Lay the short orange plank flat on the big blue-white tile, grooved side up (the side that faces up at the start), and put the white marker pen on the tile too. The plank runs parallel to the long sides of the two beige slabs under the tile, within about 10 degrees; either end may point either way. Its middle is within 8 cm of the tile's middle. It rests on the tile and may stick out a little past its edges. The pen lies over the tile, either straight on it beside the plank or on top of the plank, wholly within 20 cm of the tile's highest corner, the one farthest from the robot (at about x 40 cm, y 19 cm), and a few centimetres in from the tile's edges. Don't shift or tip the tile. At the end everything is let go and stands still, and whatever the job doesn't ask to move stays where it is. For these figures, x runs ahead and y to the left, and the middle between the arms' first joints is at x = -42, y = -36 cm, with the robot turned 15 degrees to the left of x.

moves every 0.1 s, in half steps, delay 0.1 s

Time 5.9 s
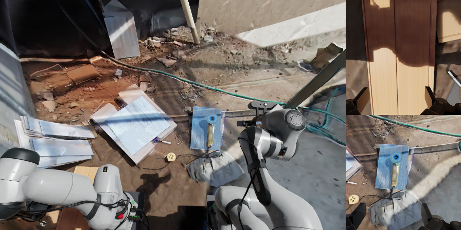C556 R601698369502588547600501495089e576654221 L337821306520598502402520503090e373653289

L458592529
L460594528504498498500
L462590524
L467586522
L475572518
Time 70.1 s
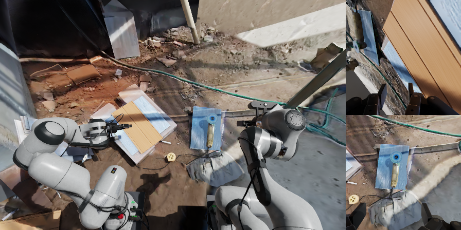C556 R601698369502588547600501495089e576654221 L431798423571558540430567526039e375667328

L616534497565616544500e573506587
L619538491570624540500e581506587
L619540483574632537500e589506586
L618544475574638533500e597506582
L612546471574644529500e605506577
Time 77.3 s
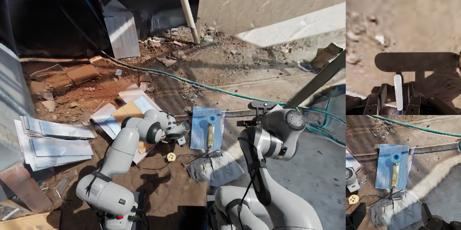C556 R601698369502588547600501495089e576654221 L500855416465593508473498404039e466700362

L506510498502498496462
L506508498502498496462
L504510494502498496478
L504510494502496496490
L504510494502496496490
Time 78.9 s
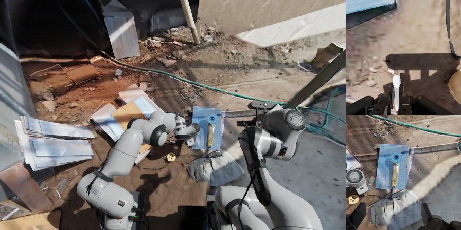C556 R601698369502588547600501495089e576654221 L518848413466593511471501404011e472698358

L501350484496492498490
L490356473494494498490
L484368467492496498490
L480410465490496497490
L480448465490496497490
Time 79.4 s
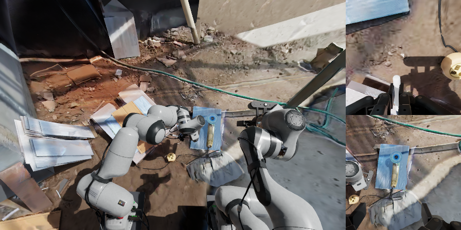C556 R601698369502588547600501495089e576654221 L521825416466593513473503404011e471684356

L482478465490496497490
L486494465490496497490
L490496467490496497490
L492492473492496498490
L494490476492496496490
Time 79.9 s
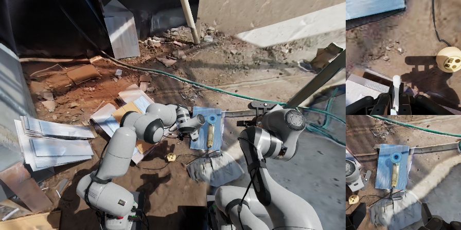C556 R601698369502588547600501495089e576654221 L520821414465593512473502404011e469680355

L495490478492496496490
L495490478492496496490
L495490478492496496490
L495490478492496496490
L495490478492496496490
L493490482494496496490
L495488488
L497490492
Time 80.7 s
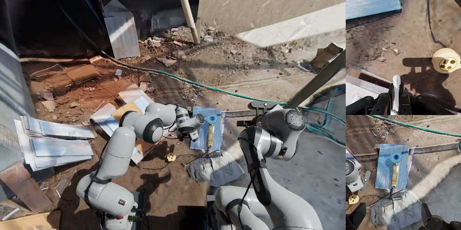C556 R601698369502588547600501495089e576654221 L519821412465593509474500403011e468679355

L500494494
L502496494
L504498496
L504498498
L504498498
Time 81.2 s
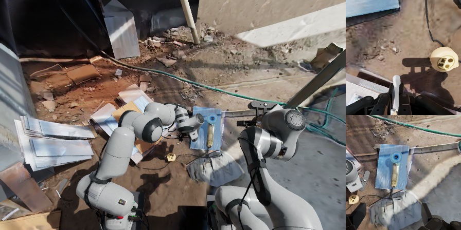C556 R601698369502588547600501495089e576654221 L519820411465593509475500403011e468678355

L504498498
L504498498
L504498498
L504498498
L504498498
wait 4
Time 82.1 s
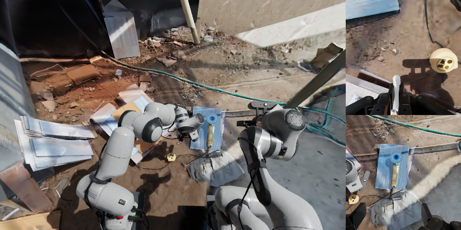C556 R601698369502588547600501495089e576654221 L519820411466594509475500403011e467677355

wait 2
L491484515
L484468529
L463462548500506502490
L446462561502512502490
L447474553502512502490
L437484552504514502490
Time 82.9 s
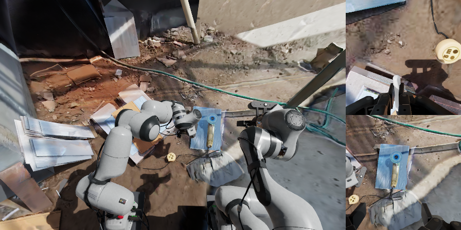C556 R601698369502588547600501495089e576654221 L515815418467594509472500404011e464675355

L434492554506518502490
L428494562510522503490
L447496549510520505490
L445494549510520505490
L443492553510522505490
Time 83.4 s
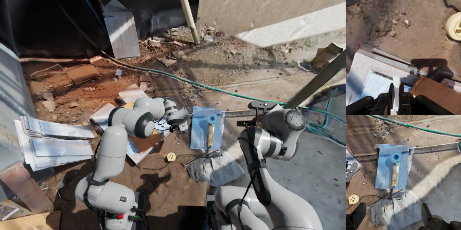C556 R601698369502588547600501495089e576654221 L503814427469594513464501407011e458672356

L434490562510524505490
L447490551508520504490
L443490553508520502490
L440490556510522503490
L434490564510524505490
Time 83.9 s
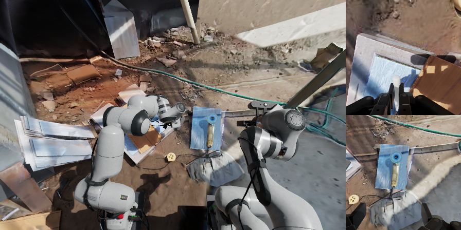C556 R601698369502588547600501495089e576654221 L492812436471594519454504411011e453671357

L449492549510520505490
L447492551508520504490
L445492553510522505490
L436490562510524505490
L449492549508520504490
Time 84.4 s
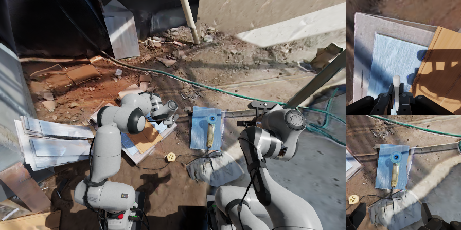C556 R601698369502588547600501495089e576654221 L481811445473593525444507417011e447670358

L445492551508520504490
L444492557508522504490
L436492564510524505490
L451494553510518505490
L448498561510518505490
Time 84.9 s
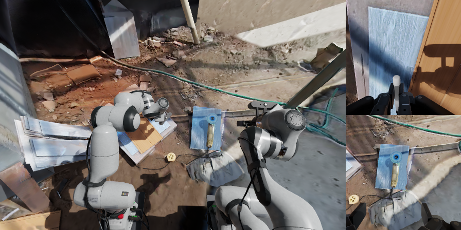C556 R601698369502588547600501495089e576654221 L470810454477592531435509424011e441670359

L450500567508520504490
L443502579510522507490
L458506567508518504490
L457520571508516504490
L457532577506516504490
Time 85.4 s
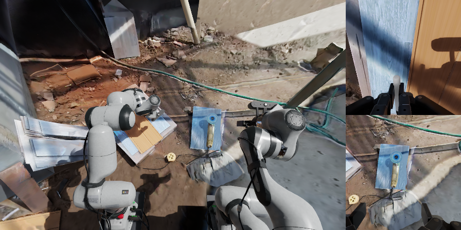C556 R601698369502588547600501495089e576654221 L459807462479591535429511431011e435671360

L461538578506514504490
L459550586506512502490
L460560592506508502490
L471556580506506500490
L475562583504504500490
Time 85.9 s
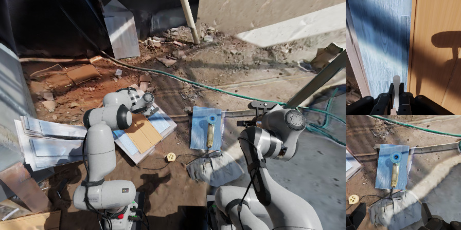C556 R601698369502588547600501495089e576654221 L449810472480590538424511435011e430678363

L475568585
L481560575
L488560559
L495558544
L500552530
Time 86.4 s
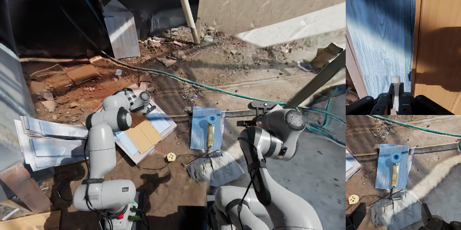C556 R601698369502588547600501495089e576654221 L444817482482590540423512437011e428690367

L504548524
L505542520
L503536518
L503532516
L503530514
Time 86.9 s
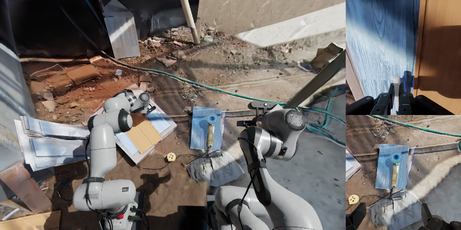C556 R601698369502588547600501495089e576654221 L444821484482590540423513437011e427695368

L505528512
L505528512
L505526510500500504514
L505526510500500504512
L505524510500500504515
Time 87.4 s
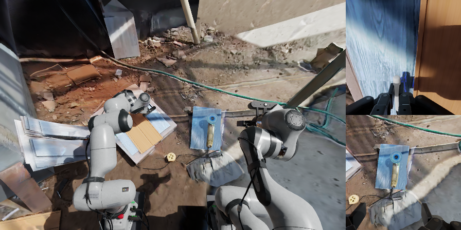C556 R601698369502588547600501495089e576654221 L443822485482590540423513437015e427696369

L505524512500500504507
L505524512
L505524512
L505524510
L505524510
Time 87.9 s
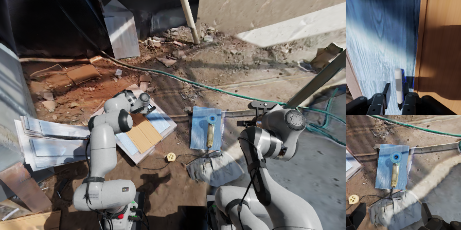C556 R601698369502588547600501495089e576654221 L444823485482590540423513437026e427697369

L503520512
L501514512
L499508514
L499508514
L499500510
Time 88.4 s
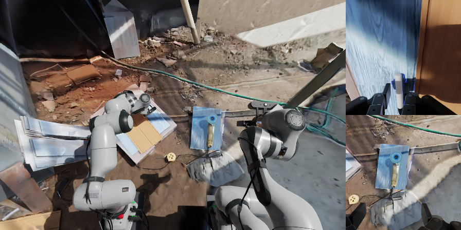C556 R601698369502588547600501495089e576654221 L444824485482590540423513437026e428698369

L501492508
L504472502
L504452496
L505418486500498504515
L504392472498498504515
L505370458496498504535
L503358448496496504523
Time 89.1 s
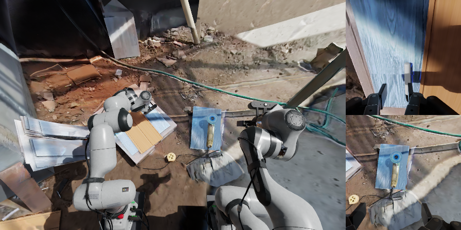C556 R601698369502588547600501495089e576654221 L447814486483589542423514438039e428691367

L500370444496496504534
L496388442494496504522
L493430451494498504515
L492466461494498504500
L492492473
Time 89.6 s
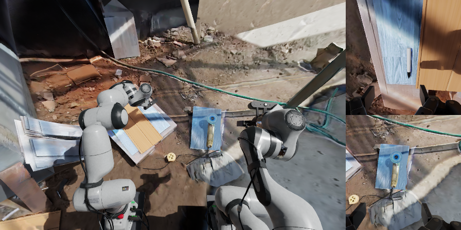C556 R601698369502588547600501495089e576654221 L448793481482589542423514438075e427673361

L493504482
L493504488
L493500492
L494498494
L496496496
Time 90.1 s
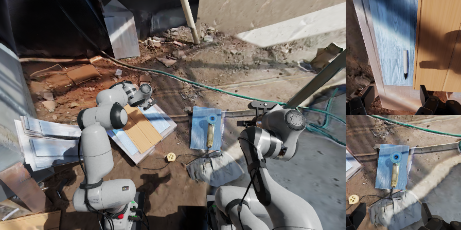C556 R601698369502588547600501495089e576654221 L448793479481590540423512437076e427671360

L498496496
L498496498
L498496498
L498496498
L498496498
L498496498
L498496498
L498496498
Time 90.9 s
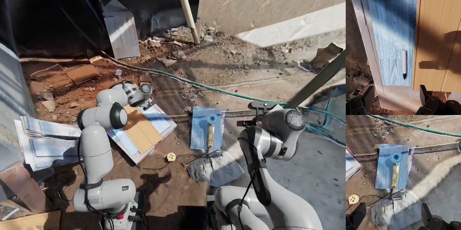C556 R601698369502588547600501495089e576654221 L447793478481590540423512437076e426671360

L498496498
hold
hold
hold
hold
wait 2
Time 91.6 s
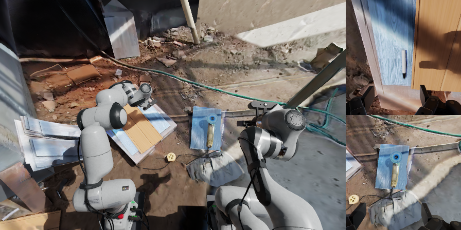C556 R601698369502588547600501495089e576654221 L447792478481590539423511437076e426671360

hold
hold
hold
hold
hold
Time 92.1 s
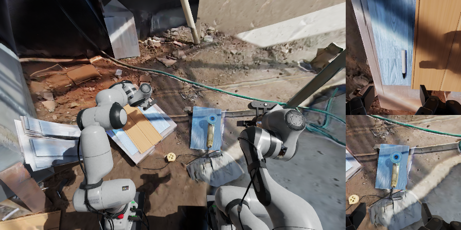C556 R601698369502588547600501495089e576654221 L447792478481590539423511437076e426670360

hold
hold
hold
hold
hold
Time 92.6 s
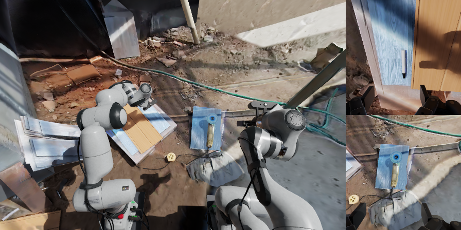C556 R601698369502588547600501495089e576654221 L447792478481590539423511437076e426670360

hold
hold
hold
hold
hold
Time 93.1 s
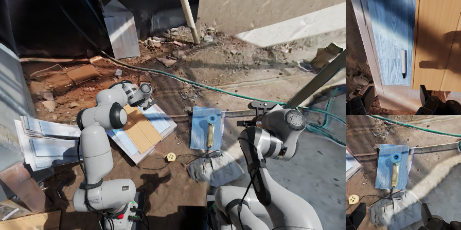C556 R601698369502588547600501495089e576654221 L447792478481590539423511437076e426670360

done
